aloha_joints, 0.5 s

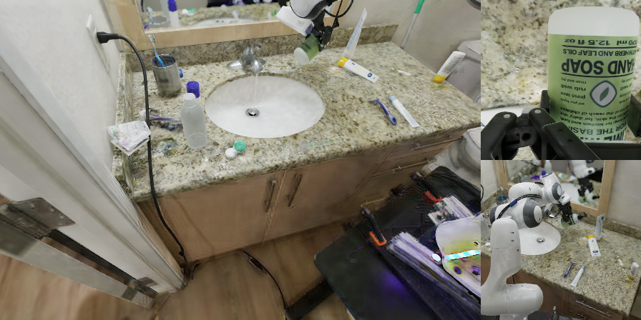R joints 16 43 -24 -81 -11 123 91, 733 -121 99, 2 -43 -90, 100 2 1, 66. Camera 144 570 509, 51 -34 -79, -52 -86 3
[0.277, 0.743, -0.427, -1.414, -0.193, 2.153, 1.590, 0.75]

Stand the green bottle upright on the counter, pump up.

[0.570, 0.774, -0.668, -1.597, -0.627, 2.293, 1.913, 0.30]
